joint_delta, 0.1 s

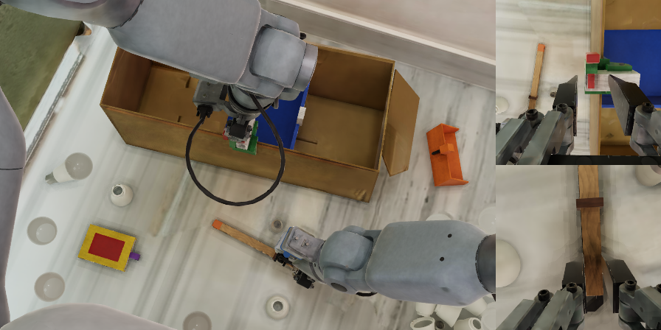R joints 3 70 -110 84 70 -21 8, 295 -62 17, 4 22 -98, 98 -17 0, 16. L joints -50 -85 122 -92 95 -38 -23, 442 111 282, -1 15 -99, 100 5 0, 27. Camera 110 -14 1211, 29 9 -95, 30 -95 0

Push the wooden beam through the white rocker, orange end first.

R510494502518502493503487 L492517497485493506517501
